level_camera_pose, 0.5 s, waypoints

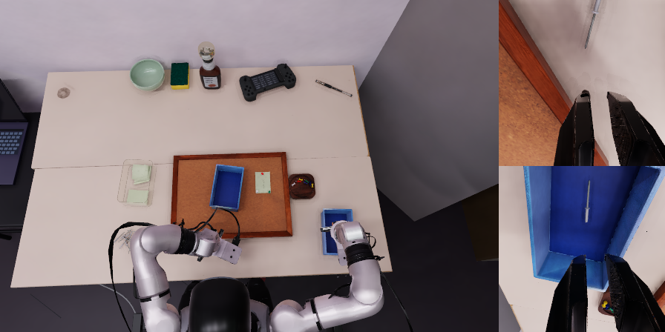R 277 1042 180, 10 98 17, -98 13 -16, 15. L -105 1087 135, -1 100 -1, -37 -1 -93, 13. Camera 1130, 1 94 35, 100 -1 0
R569761295510598517402513484015 L474772284499600499463499407013

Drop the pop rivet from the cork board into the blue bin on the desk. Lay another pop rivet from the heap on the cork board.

R526762287506600508418509444016 L429768287500600498519498402013
